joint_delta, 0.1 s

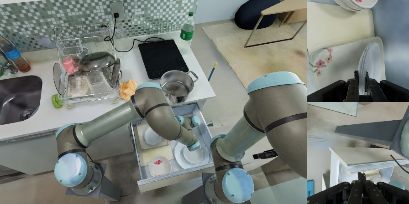R joints 7 -92 135 -102 -87 -106, 174 -523 43, -2 53 -85, -38 78 50, 0. L joints 25 -21 80 -111 -77 -74, 392 -44 -289, -6 66 -75, -8 75 66, 12. Camera -130 3 949, 55 3 -84, 8 -100 2

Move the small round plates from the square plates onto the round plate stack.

R500500500500500500501 L487421561458433432488
